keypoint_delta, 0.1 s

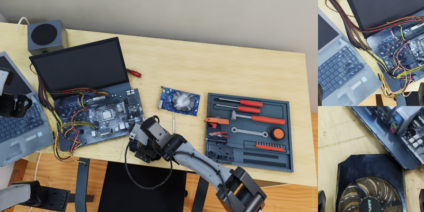R -64 983 219, -50 84 22, 40 0 92, 98. L -454 727 294, 8 88 46, 98 1 -18, 98. Camera 1030, 0 94 35, 100 0 0

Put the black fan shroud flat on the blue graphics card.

R496502501500500500499501500
